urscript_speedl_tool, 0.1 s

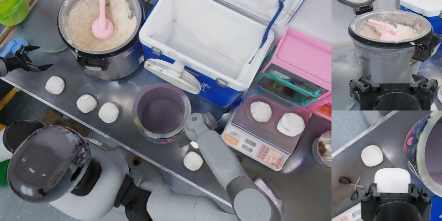R 139 1216 204, 9 99 7, -48 -2 88, 70. L -508 1110 539, 64 58 51, 63 -1 -78, 102. Camera 1397, 0 97 26, 100 0 0

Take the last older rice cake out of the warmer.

speedl(in_tool([-0.065, 0.020, 0.315, 0.08, 0.10, 0.44]), a=5) # right
rq_move(97) # right
speedl(in_tool([0.000, 0.000, 0.000, 0.00, 0.00, 0.00]), a=5) # left
rq_move(0) # left
